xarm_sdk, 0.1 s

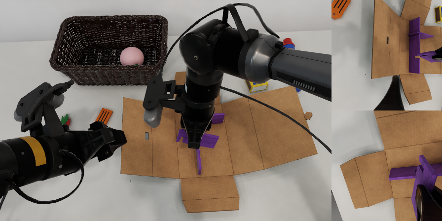R 250 -24 115, -13 3 -99, 98 -15 -13, 5. L 195 130 199, 47 -45 -76, 8 -83 55, 56. Camera 6 11 625, 50 4 -86, -1 -100 -5
right.set_servo_cartesian([249.9, -24.4, 115.1, -172.3, -0.5, 81.4])
right.set_gripper_position(39)
left.set_servo_cartesian([195.2, 130.3, 199.0, 144.2, -20.6, 19.7])
left.set_gripper_position(477)

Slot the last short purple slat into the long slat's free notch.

right.set_servo_cartesian([249.8, -40.6, 109.2, -176.1, 3.7, 86.7])
right.set_gripper_position(0)
left.set_servo_cartesian([195.2, 130.4, 199.2, 144.2, -20.6, 19.7])
